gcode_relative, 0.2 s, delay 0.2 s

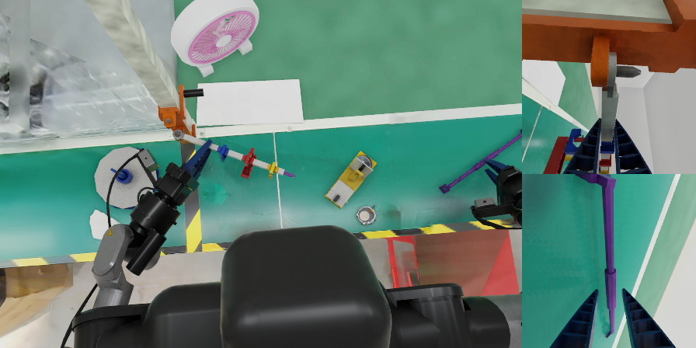R 288 -597 37, 70 15 -70, 64 31 70, 30. L 365 102 182, 77 -63 -1, 6 6 100, 14. Camera 129 3 1147, 17 -1 -99, -8 -100 0

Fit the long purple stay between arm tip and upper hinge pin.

T1 G91 G1 X0.9 Y0.6 Z-1.9 A0.2 B0.2 C0.5 S0.0
T2 G91 G1 X0.0 Y0.0 Z0.0 A0.0 B0.0 C0.0 S0.0
